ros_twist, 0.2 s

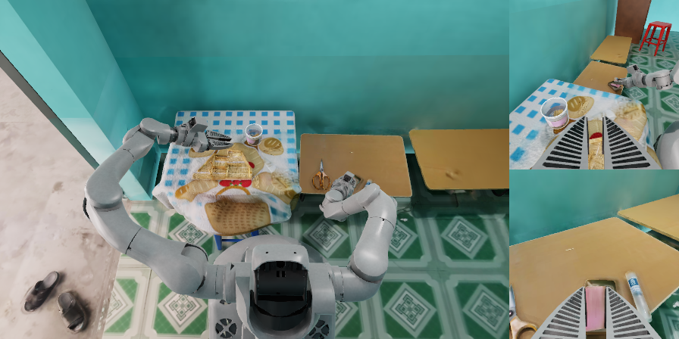R 630 -408 85, 66 -48 -58, -58 -82 1, 27. L 591 185 461, 29 -77 -58, -94 -35 -1, 21. Camera -154 41 1502, 51 3 -86, 2 -100 -2

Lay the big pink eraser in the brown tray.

right_twist: {linear: {x: 0.008, y: -0.014, z: -0.014}, angular: {x: -0.01, y: -0.04, z: -0.05}}
right_gripper: {position: 0.020}
left_twist: {linear: {x: 0.000, y: 0.000, z: 0.000}, angular: {x: 0.00, y: 0.00, z: 0.00}}
left_gripper: {position: 0.022}
